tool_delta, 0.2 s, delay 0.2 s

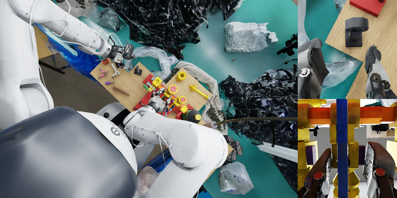R 90 797 91, 56 59 58, -71 -1 70, 44. L -97 864 270, 72 66 -23, -29 -1 -96, 55. Camera 985, 0 100 8, 100 0 0

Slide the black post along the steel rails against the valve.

R500500500500500500456 L495509518502496499501
